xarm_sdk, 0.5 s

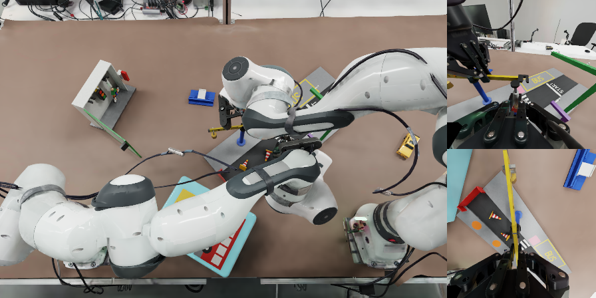R 329 -92 172, 2 -25 -97, 100 8 0, 9. L 278 -194 164, 84 12 -52, 16 -99 3, 12. Camera -80 21 1045, 34 1 -94, 0 -100 -1
right.set_servo_cartesian([328.7, -91.8, 172.4, 179.9, 14.8, 94.5])
right.set_gripper_position(94)
left.set_servo_cartesian([278.2, -193.8, 163.8, 176.6, -58.3, 12.3])
left.set_gripper_position(118)

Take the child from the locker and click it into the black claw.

right.set_servo_cartesian([328.4, -91.8, 172.3, 180.0, 14.9, 94.6])
right.set_gripper_position(3)
left.set_servo_cartesian([295.9, -209.5, 142.9, 180.6, -59.8, 5.1])
left.set_gripper_position(0)
